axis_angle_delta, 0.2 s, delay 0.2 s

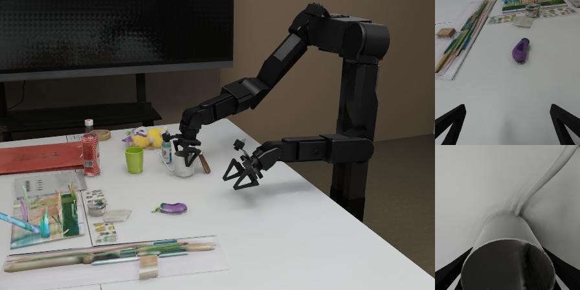R 696 -60 57, 22 3 -98, 17 -99 1, 73. L 617 259 93, 86 7 -51, 1 -99 -11, 99. Base. Camera 1133 1698 779, -29 -89 -34, -95 31 0

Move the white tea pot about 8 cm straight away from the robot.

right position: 0.0 0.3 -0.1; rotation: 0.17 0.73 0.66 0.2; gripper: 6.1
base: 0.0 0.0 0.0
